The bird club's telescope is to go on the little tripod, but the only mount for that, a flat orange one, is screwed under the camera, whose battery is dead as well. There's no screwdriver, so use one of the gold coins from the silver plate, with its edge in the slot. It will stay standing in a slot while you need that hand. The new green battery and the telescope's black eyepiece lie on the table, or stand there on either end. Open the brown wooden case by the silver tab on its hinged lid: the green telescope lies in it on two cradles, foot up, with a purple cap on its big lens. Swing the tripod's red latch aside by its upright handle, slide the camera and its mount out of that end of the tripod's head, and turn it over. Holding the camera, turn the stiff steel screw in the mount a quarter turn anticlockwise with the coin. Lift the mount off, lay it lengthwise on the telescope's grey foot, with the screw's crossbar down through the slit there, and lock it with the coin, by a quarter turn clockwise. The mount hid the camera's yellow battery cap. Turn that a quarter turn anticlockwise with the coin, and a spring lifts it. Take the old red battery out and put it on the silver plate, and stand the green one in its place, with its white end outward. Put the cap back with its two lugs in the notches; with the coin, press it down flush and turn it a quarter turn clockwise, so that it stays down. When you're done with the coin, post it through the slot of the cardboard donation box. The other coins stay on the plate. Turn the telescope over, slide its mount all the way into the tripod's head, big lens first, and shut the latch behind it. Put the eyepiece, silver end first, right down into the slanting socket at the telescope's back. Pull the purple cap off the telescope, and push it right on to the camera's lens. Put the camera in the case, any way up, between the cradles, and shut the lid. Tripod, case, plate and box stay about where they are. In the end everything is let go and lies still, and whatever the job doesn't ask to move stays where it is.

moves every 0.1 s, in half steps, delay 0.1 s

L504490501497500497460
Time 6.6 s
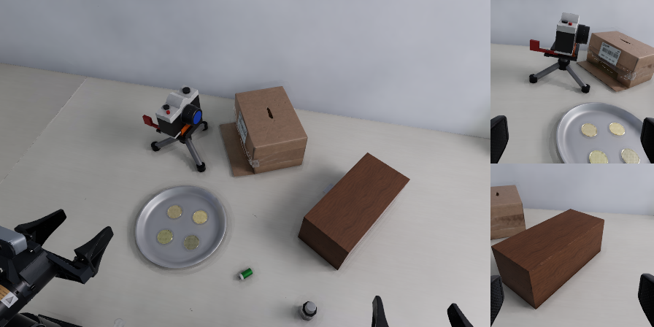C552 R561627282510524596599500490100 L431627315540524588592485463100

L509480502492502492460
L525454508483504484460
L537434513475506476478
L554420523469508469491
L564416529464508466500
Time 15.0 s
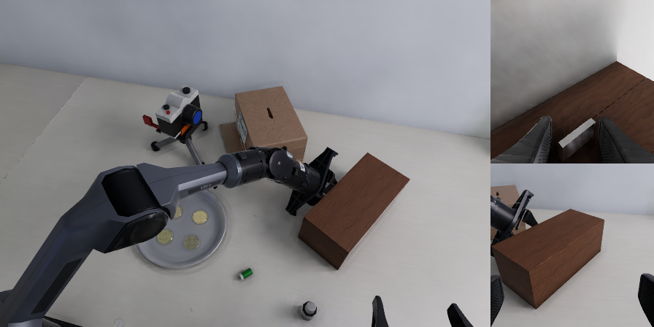C552 R561627282510524596599500490100 L549659353569570520551434555035

L501458502536502511500
L504442501545504513500
L506436498549506514500
L510434491549510514494
L515430488551514513494
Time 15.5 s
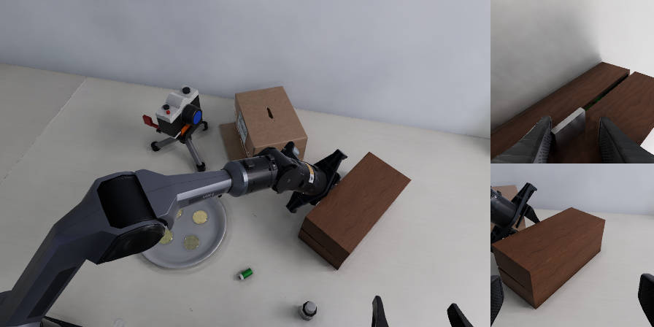C552 R561627282510524596599500490100 L549654352562571534560430539033

L523430484550518516500
L526428481548520516500
L529428476548522518500
L532428473548522518500
L533432470548522516493
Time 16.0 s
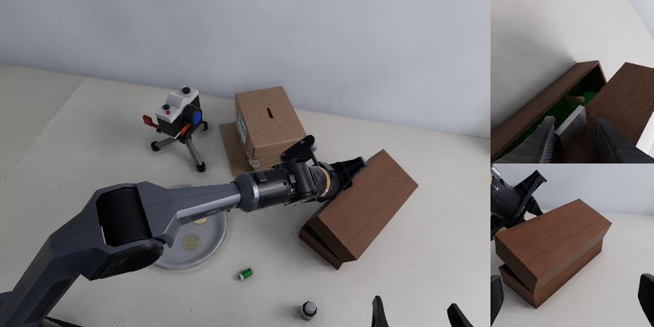C552 R561627282510524596599500490100 L551645349556568548573432511029

L535438470547524514493
L534446472547524512493
L531452475547526512500
L529458476545526513500
L531462475545528513500
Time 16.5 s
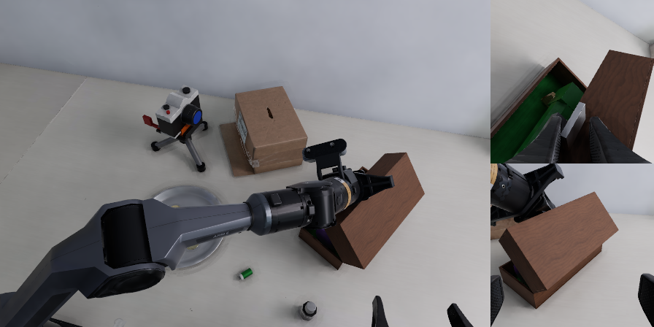C552 R561627282510524596599500490100 L557637343557559558580443480020

L533466475543528515500
L534468472544530517500
L535472470544530519495
L535474468545530521495
L537478467543532522500
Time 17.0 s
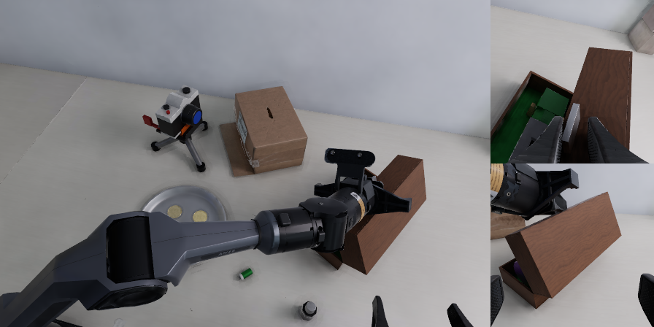C552 R561627282510524596599500490100 L563632338561550562579461453017

L535480468543532522500
L535484470541532522500
L535488470541532522500
L539490467541534522500
L540492464539532523500
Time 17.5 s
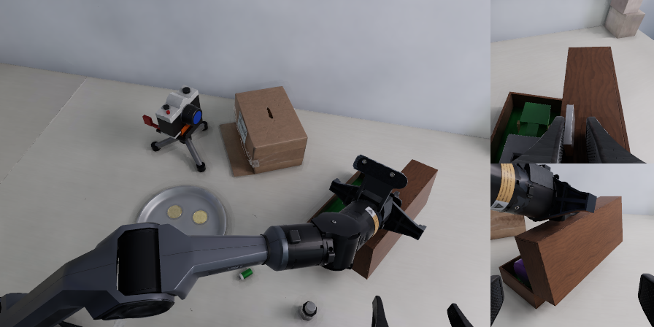C552 R561627282510524596599500490100 L569630333566544561572488432015

L540496462540532525500
L540498462538532527500
L538502463534532526505
L534506466531532525505
L523504477522522519500
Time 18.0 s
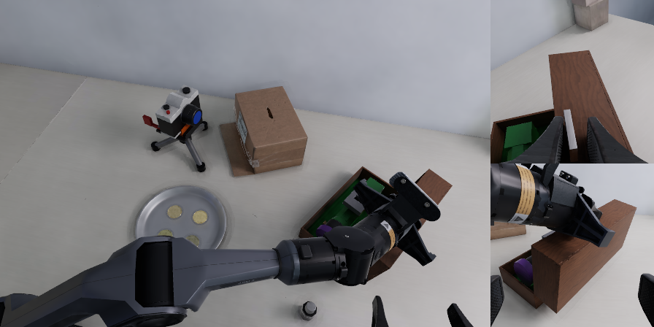C552 R561627282510524596599500490100 L577631326571542557555517418018

L522504482521526517500
L523504484519528516500
L518502489516524512500
L518500489513522509500
L515498494510520508500
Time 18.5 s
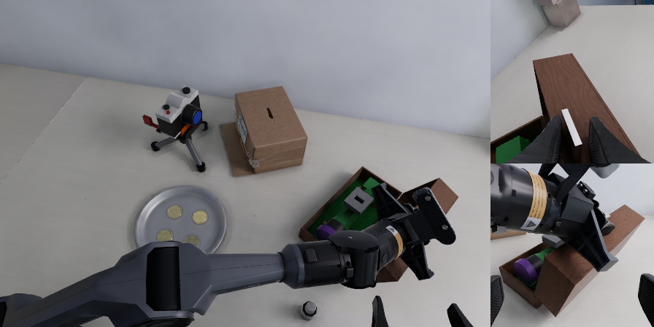C552 R561627282510524596599500490100 L581633321574545549536534413020

L515496494510520508500
L515496496510518508500
L514496496508518506500
L512496497508516506500
L505496503505510505500
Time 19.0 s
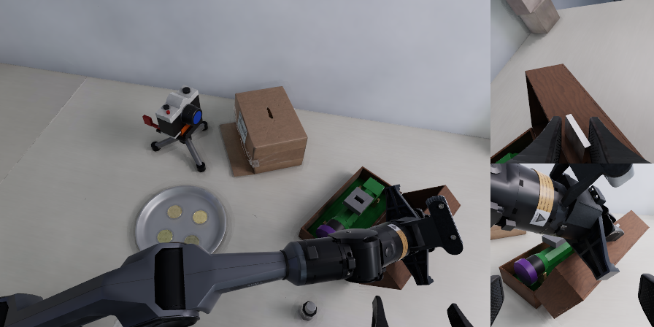C552 R561627282510524596599500490100 L584634319577547542523540411020

L500496508505504503500
L499496511
L497496513
L497496513
L497496513
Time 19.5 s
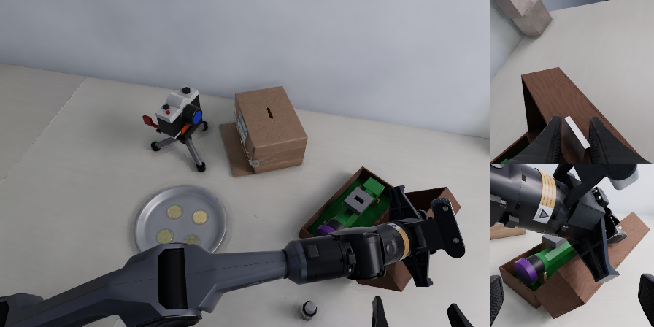C552 R561627282510524596599500490100 L585634318578548540520541411020

L497496511
L497496513
L497496513
L497496511
L497496511
L497496513
L497496513
L497496513
L497496511
L497496511
L497496513
L497496513
L497496513
L497496513
L497496513
L497496513
L497496511
L497496513
L497496513
L497496511502500499522
L497494511502500499522
L497496511502500499512
L497494511
L499494511
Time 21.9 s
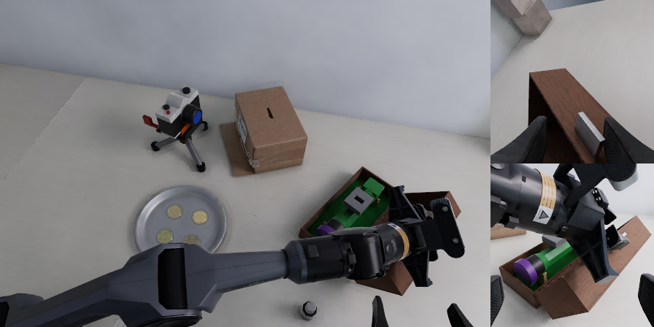C552 R561627282510524596599500490100 L584635318578549540519541411042

L499492511
L499490513
L499490513
L499490513
L491488506
L487484497
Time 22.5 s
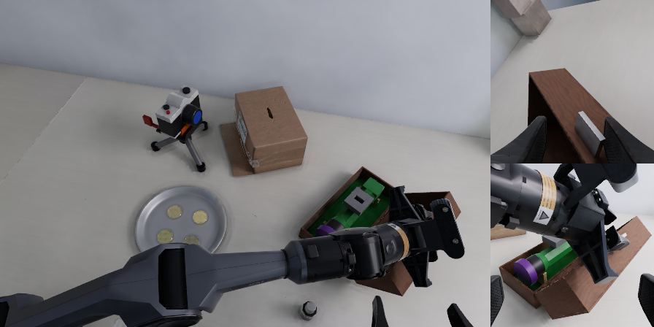C552 R561627282510524596599500490100 L584635318578549539519542411042

L469472500
L455454504
L443440519502500493500
L438434537502500493500
L445442542502500493500
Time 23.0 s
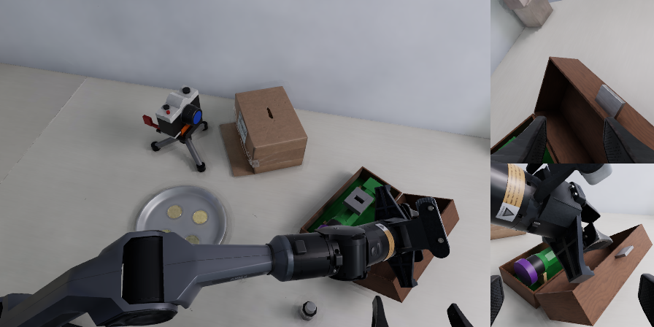C552 R561627282510524596599500490100 L576632318576551540519541411042

L443442544502500493460
L441442536503502495460
L446442531505502495473
L451432509505502495492
L451426488503502495500
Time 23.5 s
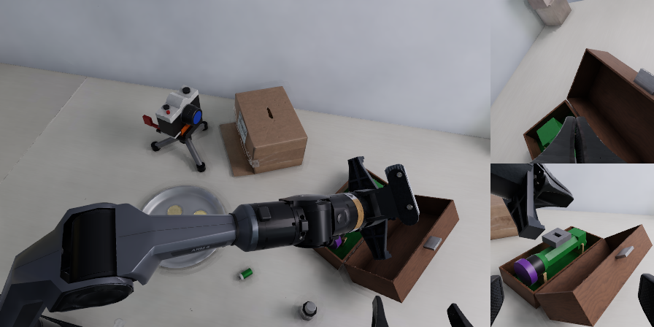C552 R561627282510524596599500490100 L564622325576550541520542412000

L455426477
L450426474
L447430471501500498500
L446436469
L444444499503494495500
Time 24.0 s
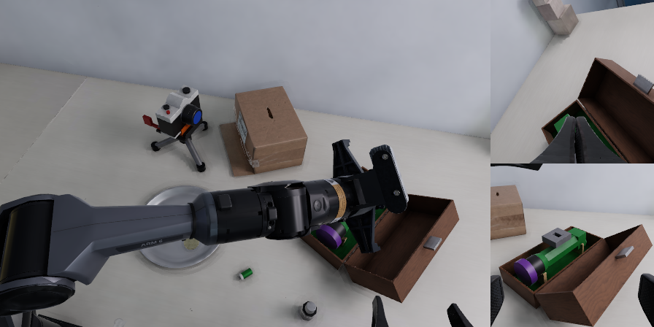C552 R561627282510524596599500490100 L555608321578547541521542412000

L441450528505490495500
L453466533503490495500
L457476557505490495500
L461484572506490492500
L461486585506490492500
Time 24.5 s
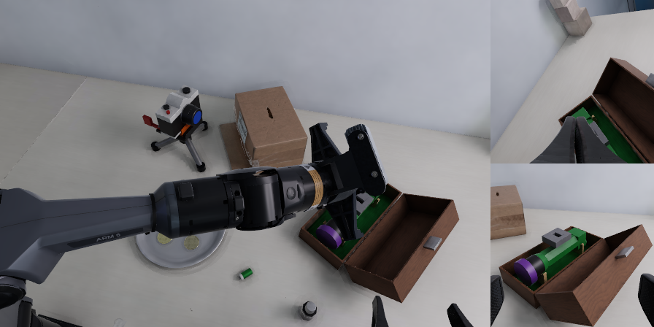C552 R561627282510524596599500490100 L546601325577545546527542414000

R498500501498498499460 L459484588508490490500
R494498502495496497460 L458482584508492490500
R494498502493494496460 L457482580508492490500
R497496503495496495467 L471484553506496492500
R493496504491494490479 L466484551506496492500
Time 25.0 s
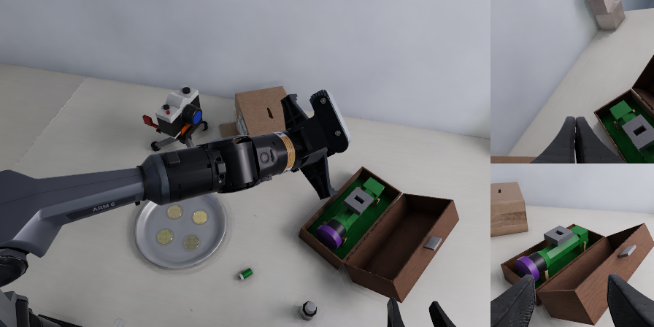C552 R561627283509526596600499492046 L538601343574540554536543417000

R489494507486490487493 L459484556508496492500
R486492508483486484500 L452484567508494490500
R489492505487490489500 L462486552506496492500
R489494507486490487500 L459488548504496493500
R488496509484488486500 L454488552504496493500
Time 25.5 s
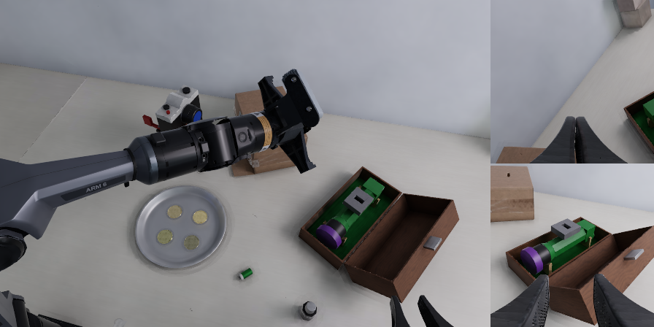C552 R559627283505534594600491498032 L530600355573536558542544421000

R482494511481484482500 L445488558506496492500
R488494507486488487500 L456488545507498494500
R486494510486488487500 L454490543505498495500
R484496510484486486500 L448492545505498495500
R481496513481482482500 L439492551505498495500
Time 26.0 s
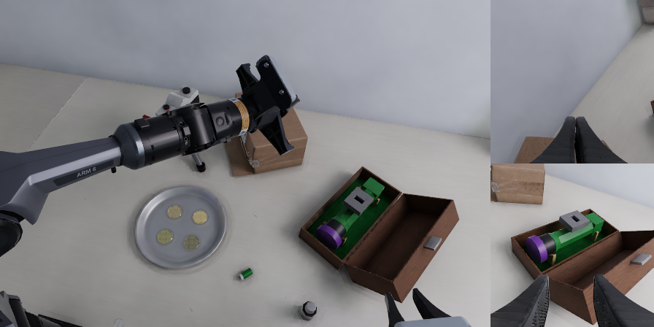C552 R557626285500543590598482508032 L522601365571533562546544423000

R486496510486488487500 L452492538
R488498509488488485500 L449494534501498496500
R487498512487486481500 L443496536
R483496515484484479500 L434498540501498496500
R489496511488490485500 L448498530
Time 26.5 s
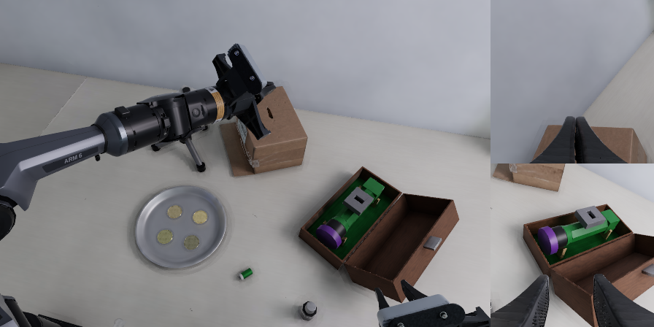C552 R553626287495553585594474522032 L511601375570531565550544425000

R489498513488490485500 L447502525501498496500
R488500516485490483500 L439502527
R484498519485486481500 L427504530501500496500
R491498513488490487500 L444500523
R489498513490488486500 L443502517499498496500
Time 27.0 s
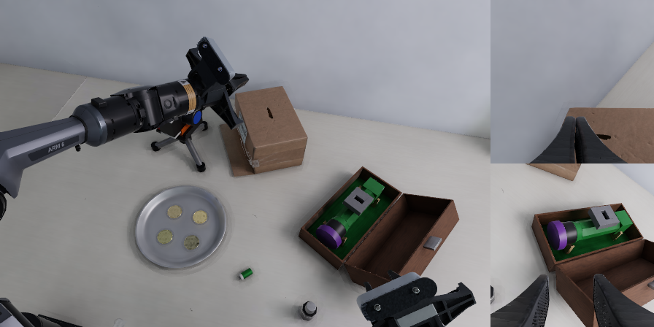C552 R551625289494561579588466533032 L498603382568530567553543427000

R485502514487486483500 L436506515497500497500
R480502518485484481500 L424510518497500495500
R485500512488488485500 L442506514
R487502514490486484500 L442508507497500497500
R483504515489484480500 L435510503495500497500
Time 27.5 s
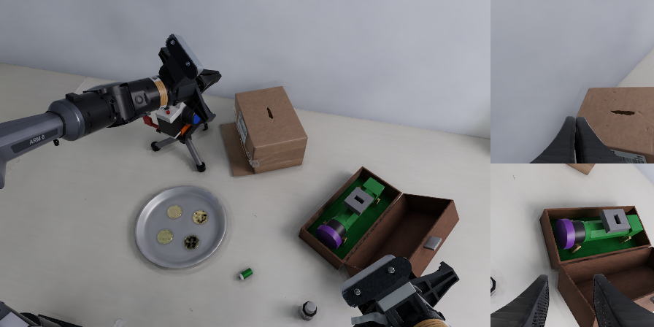C552 R548626292493568573581462544032 L485606387566530568556540428000

R478504518486480477500 L422514504493500496500
R485502512490486484500 L441510503495500495500
R485502514491486484500 L441512497493500496500
R481506515489484482500 L436514492493502496500
R476508519486480479500 L423518490490502494500
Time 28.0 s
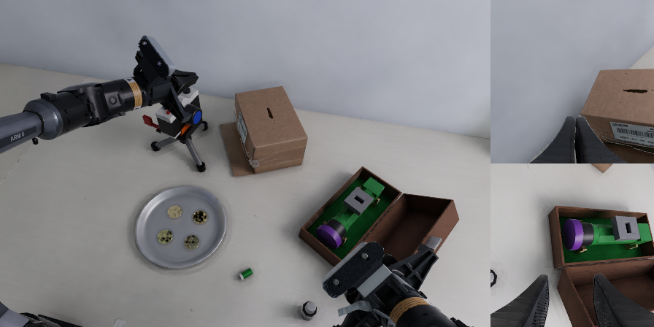C552 R544627294493575566572458555032 L472609389566532568558536427000

R485504514491486484500 L440514493493500496500
R485506512491486482500 L443516486491500496500
R481508513489484480500 L437518480490500494500
R476510519488480478500 L425522475488502493500
R483506515491486484500 L443516482490500494500
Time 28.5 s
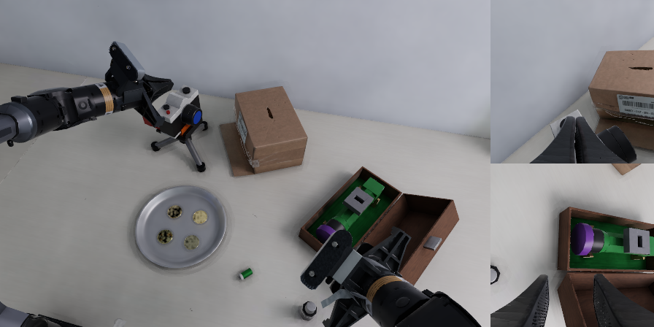C552 R540628297495580559560455566032 L458613389565534567561530426000

R483508513491484484500 L446516475488500493500
R479510514490484480500 L442518468488500493500
R473512515489480476500 L431524460483502490500
R482510511491486482500 L449516470488502493500
R481512513491484482500 L452524469485500492500
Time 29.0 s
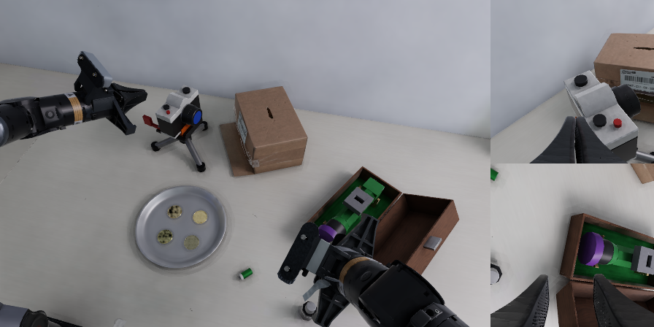C552 R535631300498585552546454576032 L444617385565537566563520425000

R473516515490480478500 L448532466485500490500
R473516515490478478500 L451532465484500488500
R469518515489478476500 L463550485484500488500
R466520513489476474500 L480568503484500486500
R470518512489478476500 L490570509486502487500
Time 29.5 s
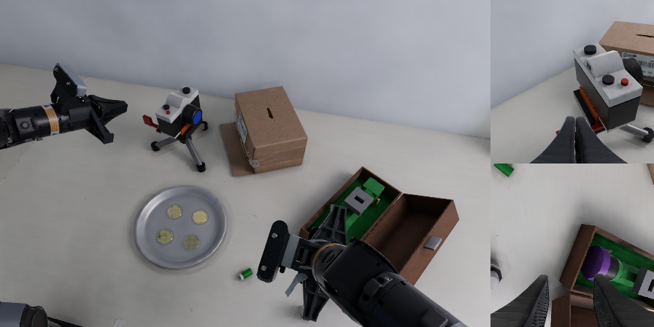C552 R529634302502589546530456584032 L434623382566539564566510426000

R472520512489478476500 L499570519491500488500
R470522510489478476500 L505568526495498489500
R470524510489478476500 L508564529497498490500
R463530510488476472500 L509552525498500492500
R457534509487472468500 L510542520498500494500
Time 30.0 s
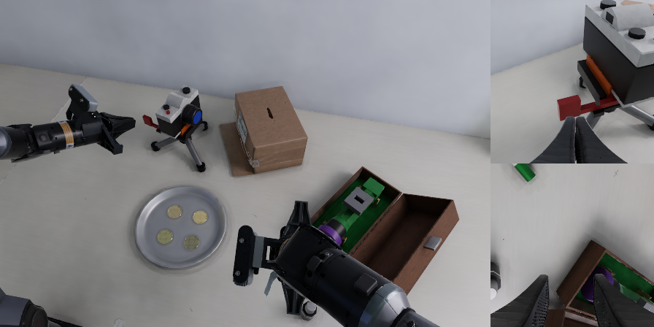C552 R522639305509592539510460591032 L434640387568540562568499426000

R452540507487468466500 L509522510
R452544505486466464500 L507508504
R453546502486466464500 L506498500
R452548500488466464500 L504496499
R454548498488468464500 L506496498
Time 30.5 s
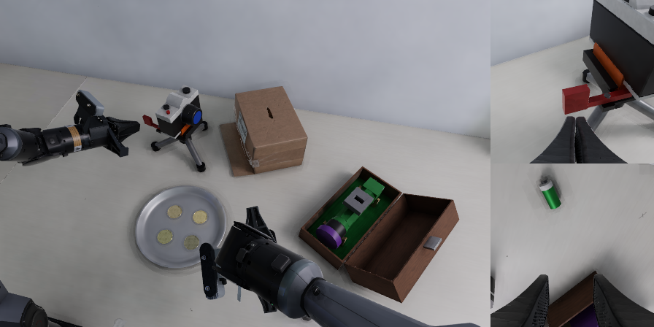C552 R512648306520592533481470594032 L434644389568540562568497427000

R460544496491472467500 L503496497
R472532497493478473500 L503496497
R479526497494482477500 L503496497
R485522498495484481500 L505496497
R487518497497486482500 L503496497
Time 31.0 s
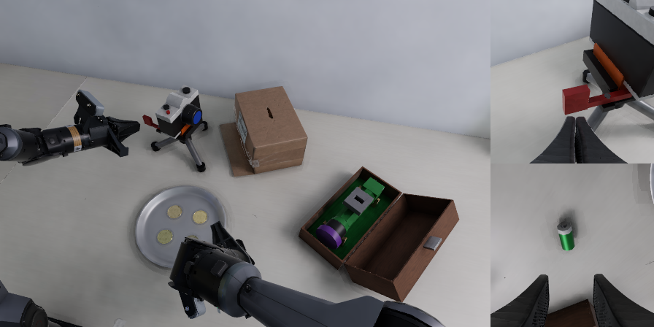C552 R503657305531590532460482590032 L434644389568540562568498427000

R491514496498488484500 L503496497
R491512498498490486500 L503498497
R496508499499492488500 L503498497
R498508499499492488500 L503498497
R498508499499492488500 L503498497
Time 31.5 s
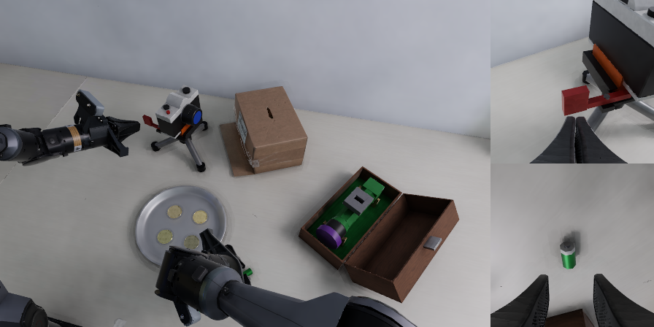C552 R501660305534588532454486588032 L434644389568540562568498427000

R496508499499492488500 L503498497
R498504501499494490500
R502500501500496494500
R504498501
R504498501
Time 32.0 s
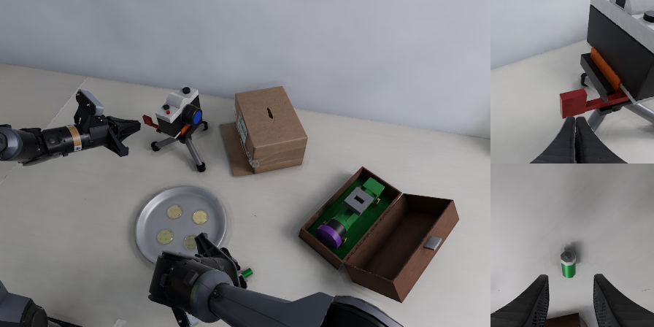C552 R500661304536588532450489586032 L435643389569538562568498426000

R504496501
R504496501
R504496501
R505498503
R504498501
R504498501
R504498501
R504498501
R504498501
R504498501
hold
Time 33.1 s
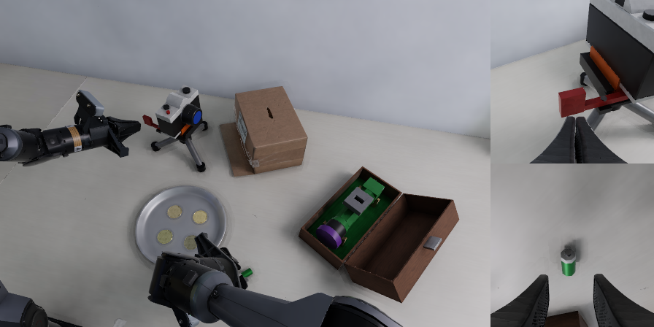C552 R500661304537587533449489586032 L435644389569539562568497426000

hold
hold
hold
R505506505497500497500 L503498505
R510512508494502493500 L508496508
R516524512489500490500 L513496519
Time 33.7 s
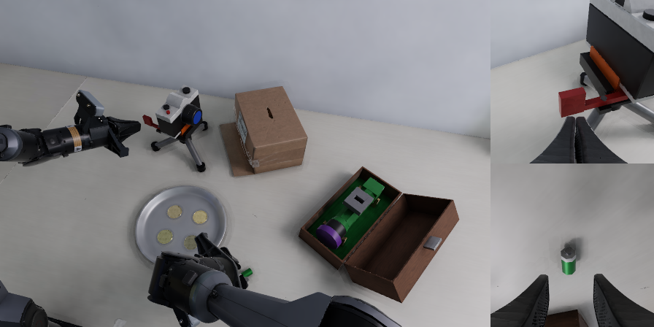C552 R500662305538586532448491585032 L435644389569539561567497426000

R521532515485500490500 L521492532
R520534513487502491500 L523492541
R517532508490504494500 L524494543500498500500
R509522502495504497500 L527496540
R506516500 L531496537
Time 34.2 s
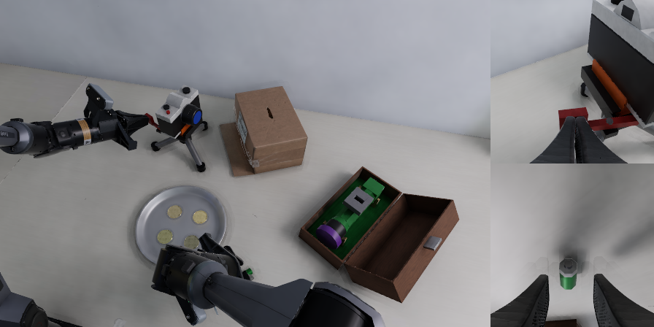C552 R503667307544586528447500585032 L439643394570538561566498425000

R502510499 L534496528
R502506499 L539498521
R502504501 L533498514
L526498512
L501492504
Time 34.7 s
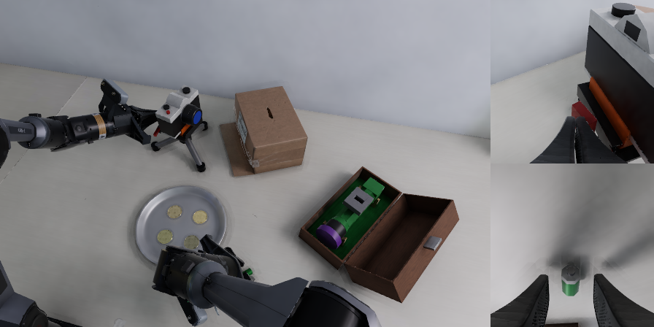C552 R503668307545585527447501585032 L446643397570538561567497426000

R501504502 L481488499
L459480484
L442472468
L446456452504498499540
L455448442506496498540
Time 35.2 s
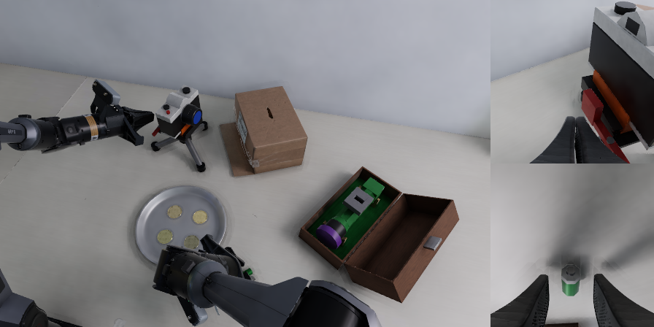C552 R503668307545585527447501585032 L441642395569538562568497427005

L494448438511490493540
L523452438514482490534
L546462446519474487520
L549470458519472487508
L538476473518474489500
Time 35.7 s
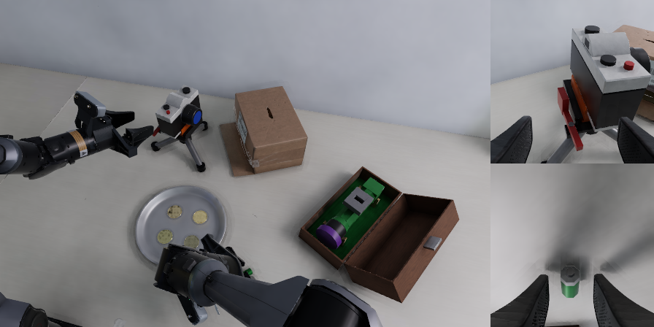C552 R503668307544586526448501585032 L442635382563530571576496435063

L531480485516476491500
L529484492515480494500
L528488495513482494500
L524490496511486495500
L518492497508490498500
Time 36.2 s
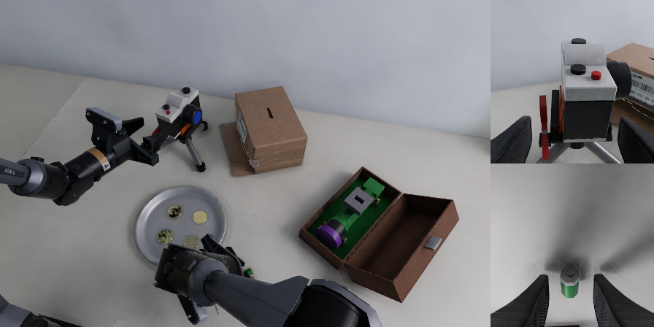C552 R503668307544586526448501585032 L449634378552520583585497448064

L513498501504492499500
L514504505502494499500
L514508507502494499500
L514510507
L512504505502496501500
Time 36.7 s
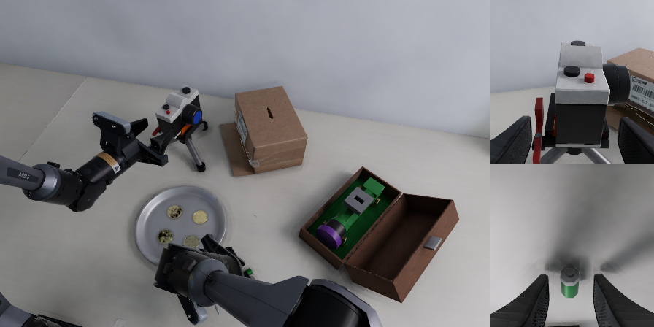C552 R503668307544586526448501585032 L451635378548519586588497452064

L509498504
L507494504
L507494502
L507494502
L507494502
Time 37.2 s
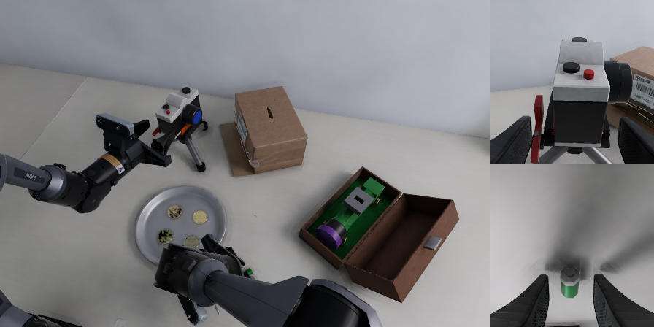C552 R503668307544586526448501585032 L451636379546519587589498454064

L507494502
L507494502
L507494502
L507494502
L505494503
L505496503
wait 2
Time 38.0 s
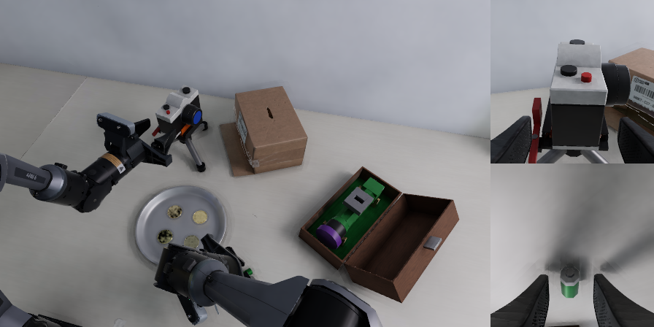C552 R503668307544586526448501585032 L452635379546519587588498453064

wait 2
L503500505
L505502509
L509504518
L513506524
L512506522
L509508518
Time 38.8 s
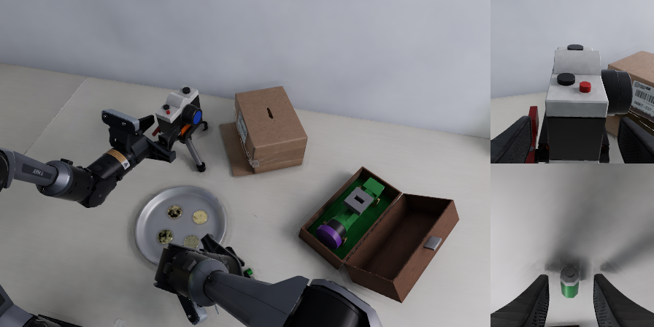C552 R503668307544586526448501585032 L454635382547518587588498453064

L507508517
L507508517
L507506517
L505506511
L505506511
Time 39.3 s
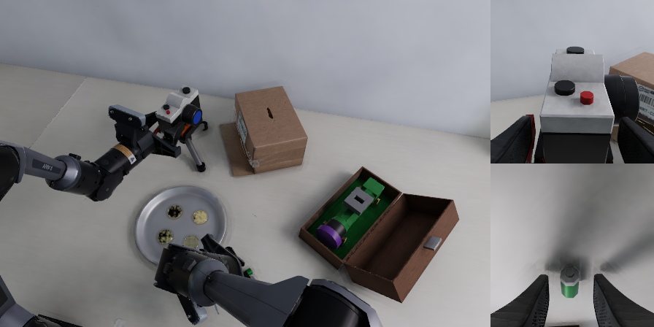C552 R503668307544586526448501585032 L456636385547518587588498453064

L505508511
L502506508
L499506504
L498504501
L498504501
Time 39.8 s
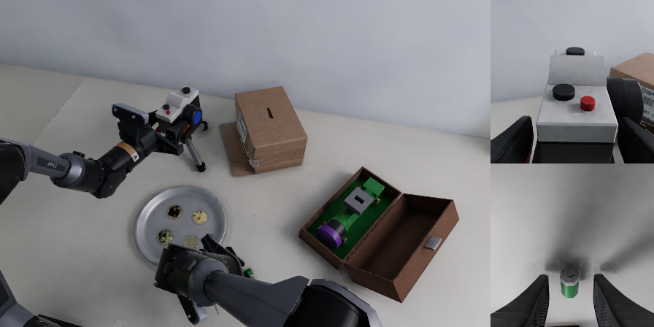C552 R503668307544586526448501585032 L457636387547518587588498453064

L498504501500498500460
L498504501500500500460
L498502501500500500460
L498500501500500500460
L498500501500500500460
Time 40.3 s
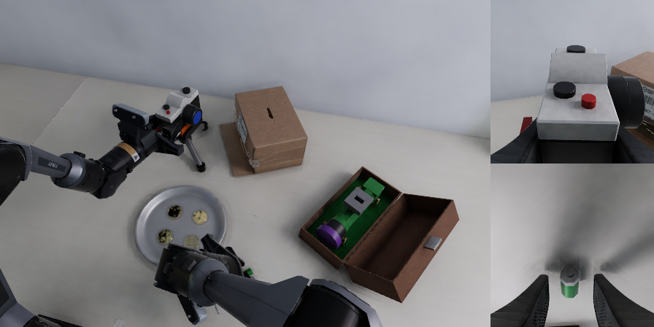C552 R503668307544586526448501585032 L457637387546518587588498453042

L498500501500500500460
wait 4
R500502500
R500502500
R500506500
R500510500
R499512498
R502512499
R502514499
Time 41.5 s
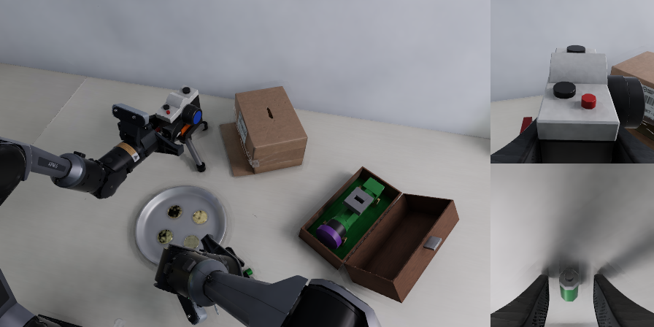C552 R503669307544586526448500586032 L457637387546518587588498453042

R500500500
R500500500500500500500
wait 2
R500502500500500500495
R500502500500500500495
R500502500500500500490
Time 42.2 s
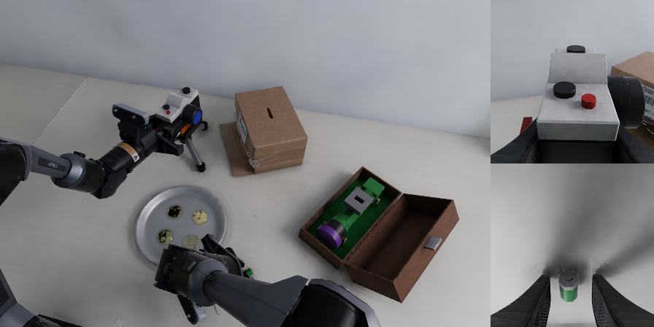C552 R503669307544586526449500586029 L457637387546518587588498453042

R502502499500500500490
R502502499500500500490
R502502499499500498490
R501502498499500498492
R501502498499500498494
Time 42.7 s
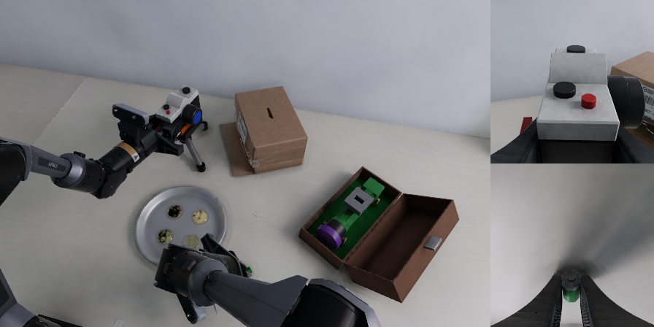C552 R503669307543586526449499586013 L457637387546518587588498453042

R501502498499500498495
R501502498499500498495
R501502498499500498505
hold
hold
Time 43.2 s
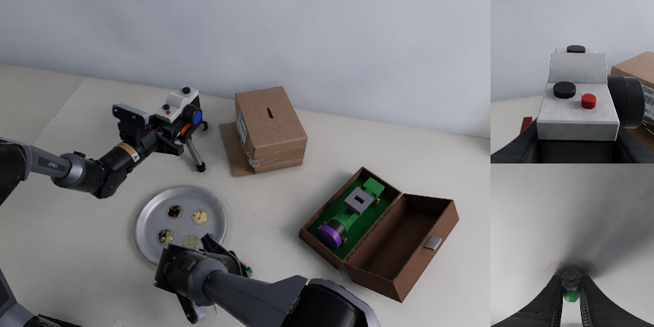C552 R503669307543586526449499586012 L457637387546518587588498453042

hold
R501492498501498502500 L494500493
R499482496502498501500 L488500487500498500490
R498468492506498509500 L477500467
R497452490513500517500 L468500449
R494448485518504528500 L462500436
R489452482521504538500 L461500430
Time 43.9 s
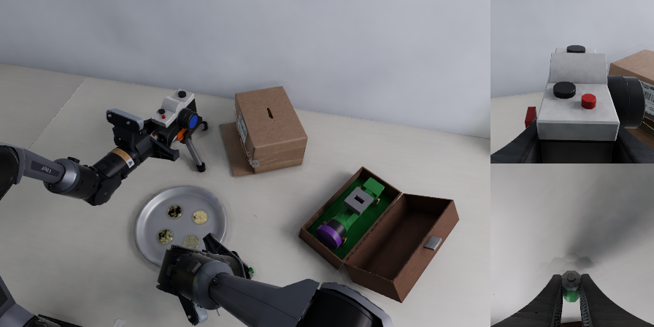C552 R504666306540587528451495587012 L454637382546518587588498453042

R487462483522506544500 L460496428
R487468483521506546500 L462492427
R485476498521508546500 L470472425498498499490
R484482510520508544500 L476454426496498499490
R486486516516504535500 L485446444
